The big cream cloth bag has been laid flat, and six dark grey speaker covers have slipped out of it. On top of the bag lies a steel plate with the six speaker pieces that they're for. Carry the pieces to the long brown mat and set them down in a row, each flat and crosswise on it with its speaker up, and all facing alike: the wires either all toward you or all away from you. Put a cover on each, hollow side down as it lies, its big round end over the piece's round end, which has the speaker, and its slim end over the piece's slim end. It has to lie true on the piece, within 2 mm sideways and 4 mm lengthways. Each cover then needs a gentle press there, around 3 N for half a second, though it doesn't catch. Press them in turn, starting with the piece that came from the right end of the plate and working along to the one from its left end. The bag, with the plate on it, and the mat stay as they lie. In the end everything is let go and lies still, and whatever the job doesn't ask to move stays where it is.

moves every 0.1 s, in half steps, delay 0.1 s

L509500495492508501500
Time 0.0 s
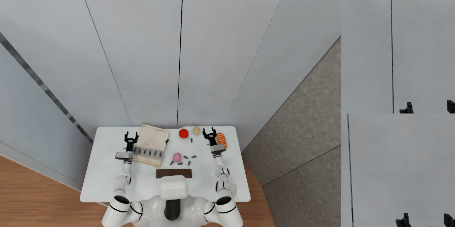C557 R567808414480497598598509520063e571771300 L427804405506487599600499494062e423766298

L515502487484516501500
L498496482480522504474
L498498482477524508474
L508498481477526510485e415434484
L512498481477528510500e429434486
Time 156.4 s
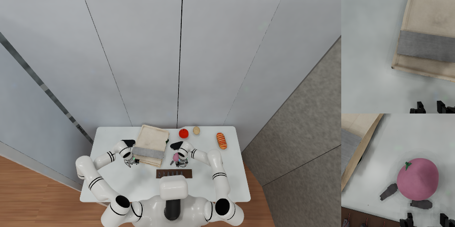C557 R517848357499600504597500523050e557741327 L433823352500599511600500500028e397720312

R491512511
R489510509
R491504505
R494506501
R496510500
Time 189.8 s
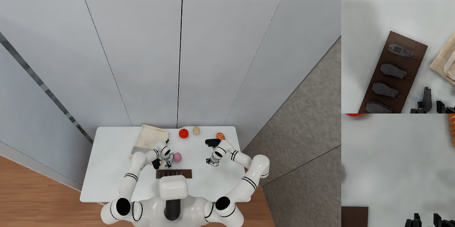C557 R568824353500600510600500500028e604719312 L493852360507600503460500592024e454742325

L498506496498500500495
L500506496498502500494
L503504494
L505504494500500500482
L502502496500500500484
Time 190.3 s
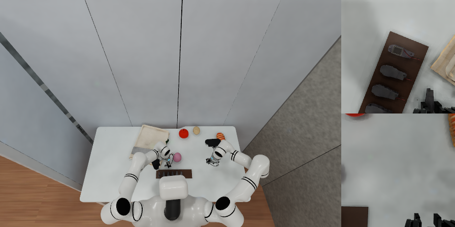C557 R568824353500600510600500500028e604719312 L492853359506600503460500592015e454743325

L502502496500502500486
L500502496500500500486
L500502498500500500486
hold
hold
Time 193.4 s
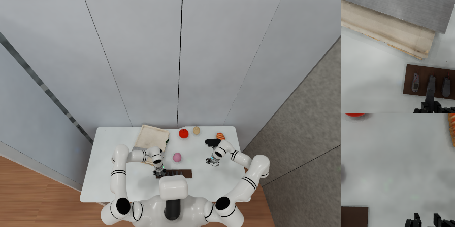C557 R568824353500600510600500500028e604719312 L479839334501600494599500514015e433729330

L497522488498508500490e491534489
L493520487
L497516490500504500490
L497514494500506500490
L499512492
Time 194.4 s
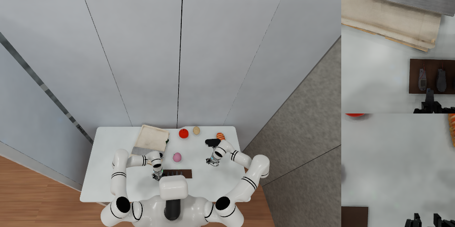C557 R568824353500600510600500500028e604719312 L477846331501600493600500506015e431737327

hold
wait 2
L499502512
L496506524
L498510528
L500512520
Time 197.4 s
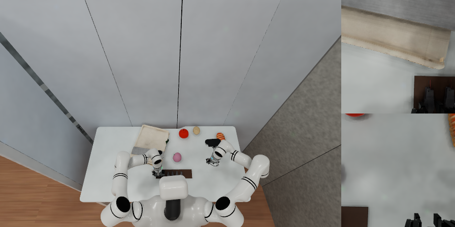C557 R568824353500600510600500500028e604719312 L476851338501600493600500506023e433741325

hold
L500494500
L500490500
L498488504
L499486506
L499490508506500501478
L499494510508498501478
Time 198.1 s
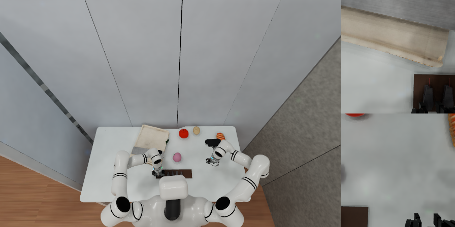C557 R568824353500600510600500500028e604719312 L476849337501600494600500506011e432741326

L497502512508498501490
L497508512508498501500
L497510506
L502508500502500500500
L502506500
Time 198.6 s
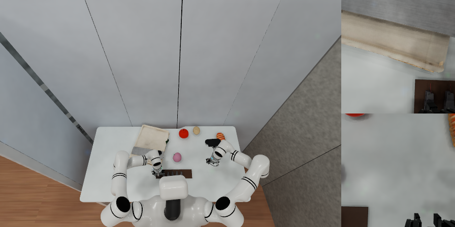C557 R568824353500600510600500500028e604719312 L475851339500600500600500508000e432741326

L502506500
hold
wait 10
L500498500
L500496500
L500484500
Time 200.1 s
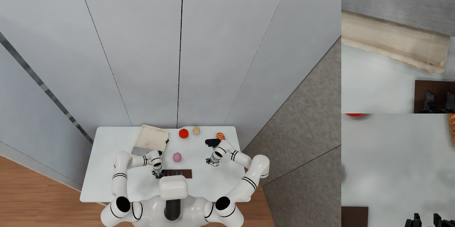C557 R568824353500600510600500500028e604719312 L476851339500600500600500508000e432740326

L498472500
L514458497502502500540
L529452491502502500540
L548458484502506500530
L554466479502506500510
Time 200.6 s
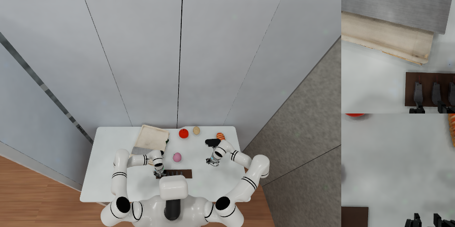C557 R568824353500600510600500500028e604719312 L481843336500600500600500507039e434737327

L558474475500506500500
L554476475500506500500
L550478476500506500500
L546480478500506500500
L538484483
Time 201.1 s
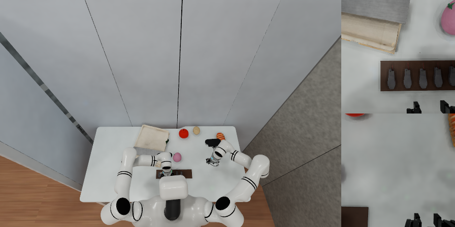C557 R568824353500600510600500500028e604719312 L493838331500600500600500503040e443735329

L529486487
L525488488500504500500
L519490492
L517492491
L515492493
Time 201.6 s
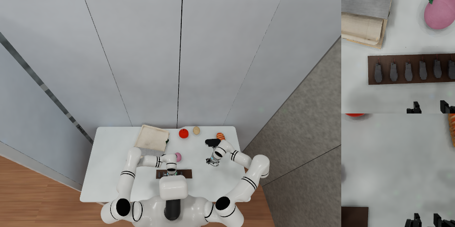C557 R568824353500600510600500500028e604719312 L499835327500600500600500501040e450734329

L515492493
L512492495
L512492495
L508496497
L504498498
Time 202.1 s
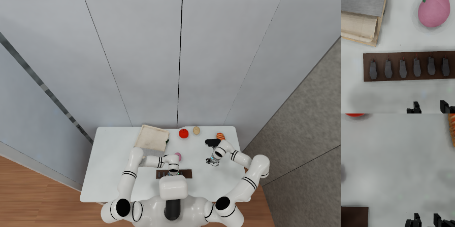C557 R568824353500600510600500500028e604719312 L502834326500600500600500501040e452734329

hold
hold
hold
hold
hold
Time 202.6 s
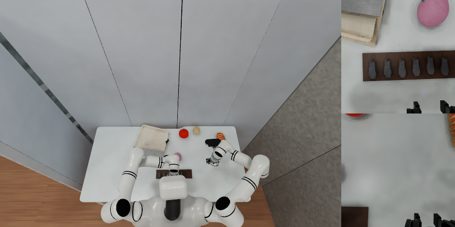C557 R568824353500600510600500500028e604719312 L502834326500600500600500501040e452734329

hold
hold
hold
hold
hold
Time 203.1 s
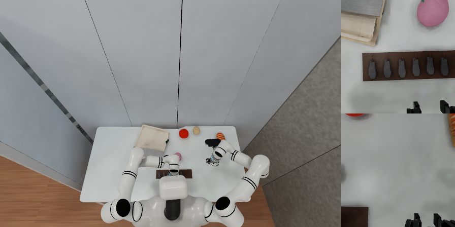C557 R568824353500600510600500500028e604719312 L502833326500600500600500501040e452734329

hold
hold
hold
hold
hold
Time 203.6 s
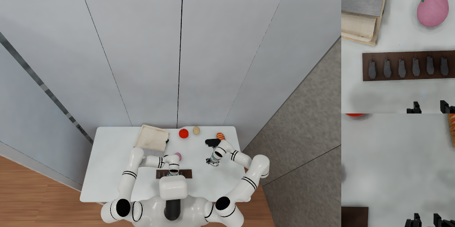C557 R568824353500600510600500500028e604719312 L502833326500600500600500501040e452734329

done
